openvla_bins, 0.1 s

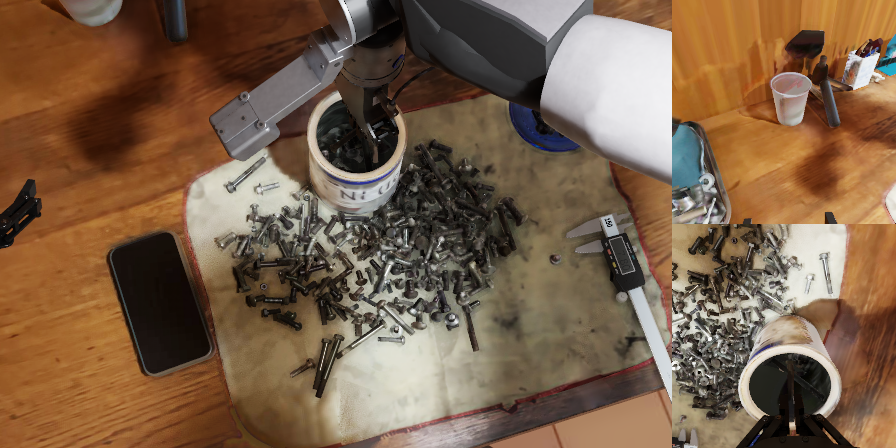R 25 -97 995, 1 29 96, -46 -85 26, 4. L -334 -33 980, 11 -61 79, 99 12 -5, 70. Camera 1056, 0 -29 -96

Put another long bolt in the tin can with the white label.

127 129 132 128 128 128 0 128 128 128 128 128 128 255
